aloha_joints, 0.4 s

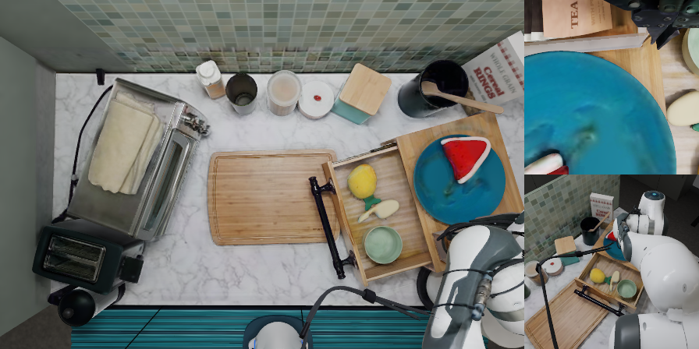R joints -27 6 -24 -115 3 121 -61, 370 -431 225, 3 1 -100, -16 99 1, 0. Camera 496 34 1071, 4 1 -100, 0 -100 -1
[-0.469, 0.106, -0.413, -2.006, 0.054, 2.107, -1.062, 0.00]

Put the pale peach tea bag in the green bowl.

[-0.502, 0.108, -0.435, -2.002, 0.026, 2.096, -1.160, 0.00]
